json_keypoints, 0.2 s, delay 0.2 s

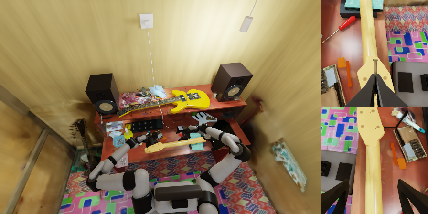R 435 -107 234, -9 68 -73, 99 13 0, 65. L 400 78 224, 4 -76 -65, -100 -5 0, 3. Camera -57 76 1228, 64 -4 -77, -6 -100 0
{"right": {"points": [446.1, -188.3, 321.5, 393.3, -112.3, 234.1, 477.6, -101.0, 234.5]}, "left": {"points": [395.3, 168.6, 302.3, 389.0, 77.4, 223.8, 411.8, 78.6, 223.8]}}

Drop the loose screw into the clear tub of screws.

{"right": {"points": [454.4, -223.6, 320.8, 404.4, -165.1, 219.2, 489.3, -153.7, 220.1]}, "left": {"points": [387.0, 226.5, 287.9, 379.3, 142.1, 202.4, 399.3, 142.5, 202.6]}}
